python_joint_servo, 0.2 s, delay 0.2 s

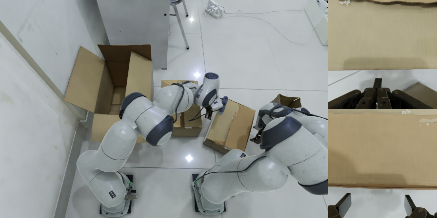R joints 44 -10 -99 -149 4 143 -121, 273 -555 101, 11 24 -97, 90 -44 -1, 88. L joints -48 37 -3 -95 -17 129 77, 391 -306 93, -22 -16 -96, -88 45 13, 1. Camera -116 20 1165, 47 -3 -88, -2 -100 2
right.servo_j([0.764, -0.179, -1.721, -2.595, 0.065, 2.489, -2.112])
right.gripper.move(0.088)
left.servo_j([-0.837, 0.649, -0.055, -1.650, -0.302, 2.258, 1.343])
left.gripper.move(0.001)

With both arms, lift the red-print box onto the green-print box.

right.servo_j([0.956, -0.219, -1.925, -2.605, -0.035, 2.577, -2.039])
left.servo_j([-0.836, 0.687, -0.055, -1.613, -0.267, 2.272, 1.323])
left.gripper.move(0.000)
